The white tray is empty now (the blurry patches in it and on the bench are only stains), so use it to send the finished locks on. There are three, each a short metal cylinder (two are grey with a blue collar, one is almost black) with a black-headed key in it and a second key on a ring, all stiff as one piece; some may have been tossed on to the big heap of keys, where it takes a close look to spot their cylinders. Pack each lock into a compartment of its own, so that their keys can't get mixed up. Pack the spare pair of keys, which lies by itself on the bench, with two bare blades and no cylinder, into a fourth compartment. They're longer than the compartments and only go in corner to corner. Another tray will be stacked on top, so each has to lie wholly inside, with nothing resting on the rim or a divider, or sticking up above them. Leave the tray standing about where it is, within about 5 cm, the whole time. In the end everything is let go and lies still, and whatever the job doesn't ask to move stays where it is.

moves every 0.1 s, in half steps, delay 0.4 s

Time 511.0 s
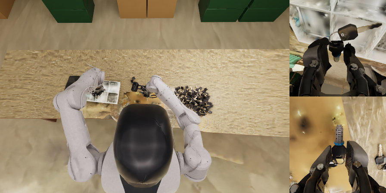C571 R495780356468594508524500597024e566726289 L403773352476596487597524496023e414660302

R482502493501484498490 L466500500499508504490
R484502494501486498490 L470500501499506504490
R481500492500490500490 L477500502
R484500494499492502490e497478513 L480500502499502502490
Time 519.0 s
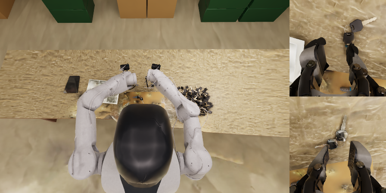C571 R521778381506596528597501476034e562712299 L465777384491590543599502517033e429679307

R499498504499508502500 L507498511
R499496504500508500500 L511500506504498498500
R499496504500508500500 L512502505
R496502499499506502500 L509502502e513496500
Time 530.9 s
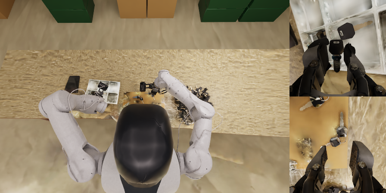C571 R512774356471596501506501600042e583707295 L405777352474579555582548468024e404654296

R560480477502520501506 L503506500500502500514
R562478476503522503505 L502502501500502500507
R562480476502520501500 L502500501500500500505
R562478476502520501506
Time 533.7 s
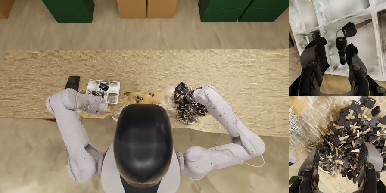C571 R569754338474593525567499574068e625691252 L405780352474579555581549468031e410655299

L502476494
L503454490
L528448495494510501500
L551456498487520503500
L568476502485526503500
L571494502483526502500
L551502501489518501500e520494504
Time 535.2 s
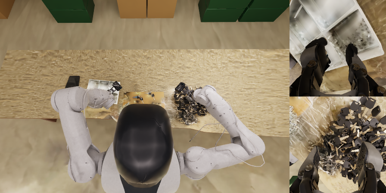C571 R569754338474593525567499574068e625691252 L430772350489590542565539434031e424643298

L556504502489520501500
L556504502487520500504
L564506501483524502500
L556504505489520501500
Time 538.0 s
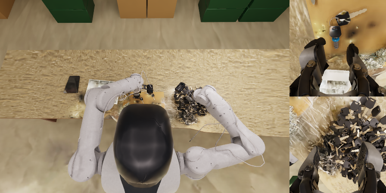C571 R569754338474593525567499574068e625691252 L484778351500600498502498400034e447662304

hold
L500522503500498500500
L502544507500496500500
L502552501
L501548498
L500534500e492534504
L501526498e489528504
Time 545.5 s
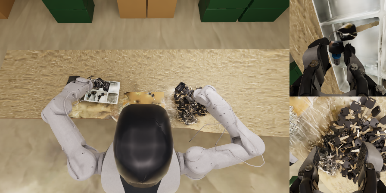C571 R569754338474593525567499574068e625691252 L414779379536584542470552420023e393673294

L503510503
L503504503501500498514
L503502500501500498507
L501500498498500499505
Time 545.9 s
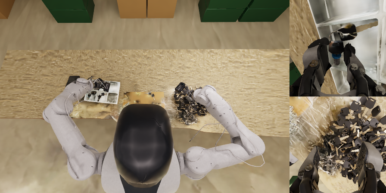C571 R569754338474593525567499574068e625691252 L414782379536584542470552420023e394675294

hold
hold
hold
hold
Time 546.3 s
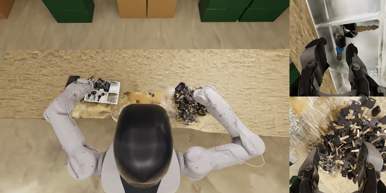C571 R569754338474593525567499574068e625691252 L415782379536583542470553420031e394676295

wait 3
L498478496
L494456492
L512440492499498502500
L536436491494496501500
L561458489492496501500
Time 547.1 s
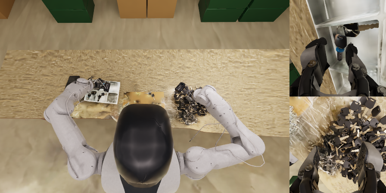C571 R569754338474593525567499574068e625691252 L415782379537583541471552420030e394675294

L569486489490496502500
L575504484489498501500e514500509
L574504486489496501500e511506509
L574504483487494500500
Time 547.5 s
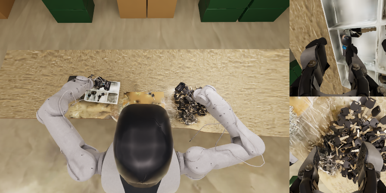C571 R569754338474593525567499574068e625691252 L419772377535585539473550418030e392667292

L577504483487496500500
L572506485489496501500
L572508485489496501500
L571506483489496501500
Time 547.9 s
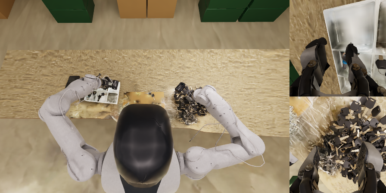C571 R569754338474593525567499574068e625691252 L433772374533588533475542413030e395665294

L571506483489496501500e526514516
L572506485489494501500e527518515
L572506485489494501500
L572506485489496501504
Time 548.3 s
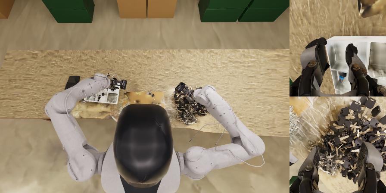C571 R569754338474593525567499574068e625691252 L448773372531591527479534408030e401665298

L571506486489496501500
L570506488489494501500
L570506488490494502500
L570506485489496504500e541528513
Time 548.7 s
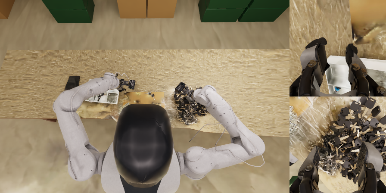C571 R569754338474593525567499574068e625691252 L462774368530593520483526405031e408668301

L570506485487496503500e541532510
L573506487488494498500
L573506487489494501500
L568506486489494501500
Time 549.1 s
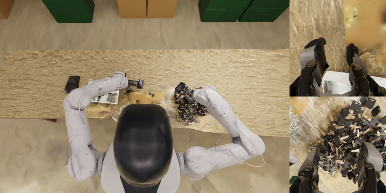C571 R569754338474593525567499574068e625691252 L476775365528595513487517402033e418670305

L541504495494498501500
L532504496496498502500
L535504495493496502500
L543504489493496502500
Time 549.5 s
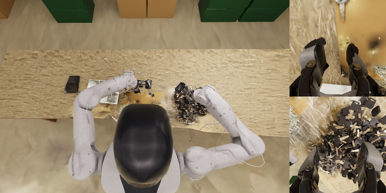C571 R569754338474593525567499574068e625691252 L491776362527596506491508401033e427676307

L531504494496496502500
L525502498497498500500e520520498
L513502500e510516498
L513502497497498500500
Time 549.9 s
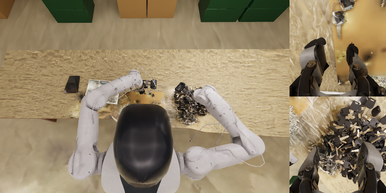C571 R569754338474593525567499574068e625691252 L500777360526596501493503400033e435679307

L511502496
L513502497
L510502498497500500500
L508502499
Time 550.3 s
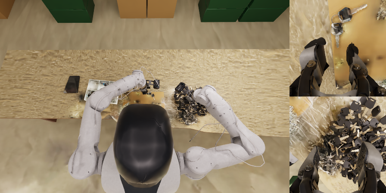C571 R569754338474593525567499574068e625691252 L504777360526596500495501400033e439681307

L510502500499498502500
L508502499
L504500498
hold
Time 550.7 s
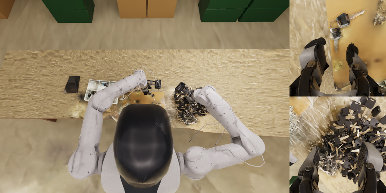C571 R569754338474593525567499574068e625691252 L507778359526596498495499400033e441683306

hold
hold
hold
hold
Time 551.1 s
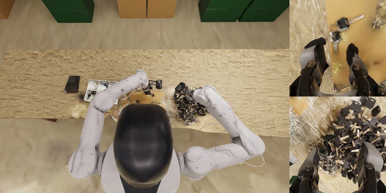C571 R569754338474593525567499574068e625691252 L508778359526597498496499400033e443683306

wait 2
L502522504499496502500
L504544508499494502500
L503554503
L499550502
L497536500
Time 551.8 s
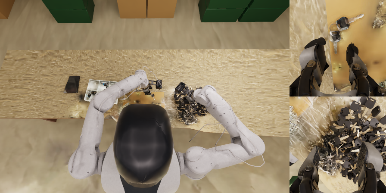C571 R569754338474593525567499574068e625691252 L508778359526597498496499400033e443684306

L498528499
L501514498
L500506497
L500502500500500500466
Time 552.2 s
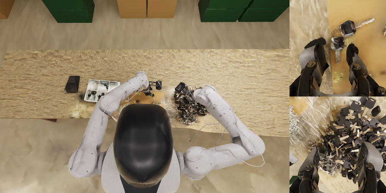C571 R569754338474593525567499574068e625691252 L509787360525597498499498400033e448691304

L500502500500500500466
L500502500500500500478
L501502498500500500478
L501502498500500500478
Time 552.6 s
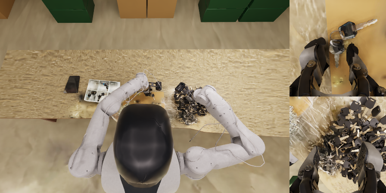C571 R569754338474593525567499574068e625691252 L509789360525597498499498400028e449693304

L500486500
L500470497
L500450503
L502440501
L502450501e474478507
L502464501e479488503
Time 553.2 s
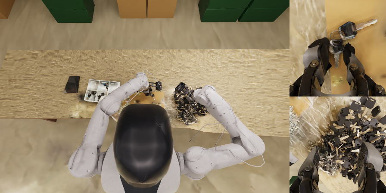C571 R569754338474593525567499574068e625691252 L508788360525597498499498400022e448691304

L504482498
L503494500
hold
hold
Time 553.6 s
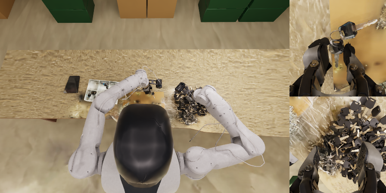C571 R569754338474593525567499574068e625691252 L508778360525597498499498400022e444685306

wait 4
L477498496503504500490
L454496496507506501490
L432494498510508503490
L427492494510512503490
L430492494510510503490
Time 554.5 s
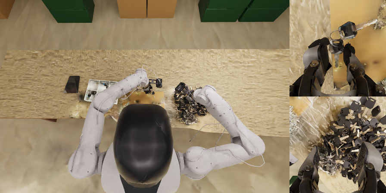C571 R569754338474593525567499574068e625691252 L508776360525597498498498400022e441684306

L431492495512510502490e424486492
L431494492512512502490e422490487
L432494491510510500490
L432492491510510500490
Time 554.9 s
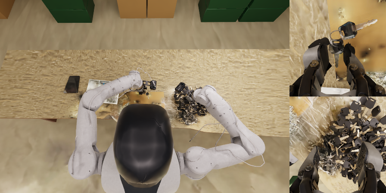C571 R569754338474593525567499574068e625691252 L495775359524597503492505400022e429679307

L428492493512510502490
L425492493512510502490
L428492493510510500490
L428492493512510502490e433502465
